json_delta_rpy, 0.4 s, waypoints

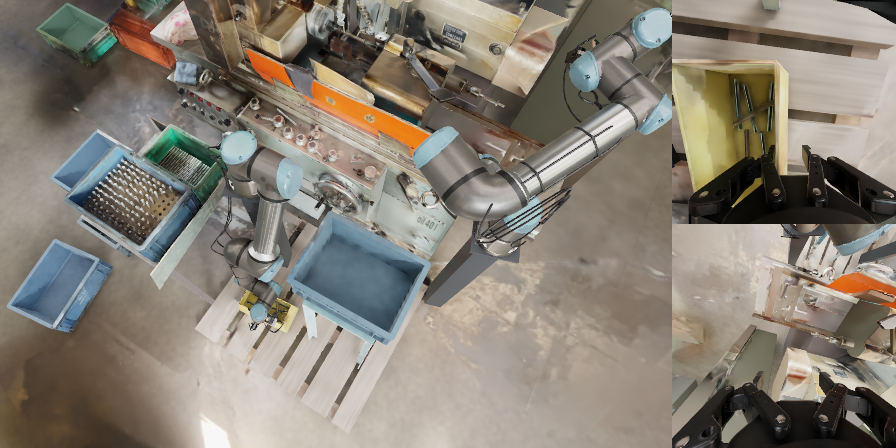R 368 -500 728, 47 -2 -88, 2 100 -1, 88. L -359 437 -542, 3 17 -99, -98 19 0, 48. Camera -614 -31 1658, 36 9 -93, 24 -97 0

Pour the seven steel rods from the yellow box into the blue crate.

{"left": {"position": {"x": -0.3, "y": -0.2, "z": 1.8}, "grip": 0.00}}
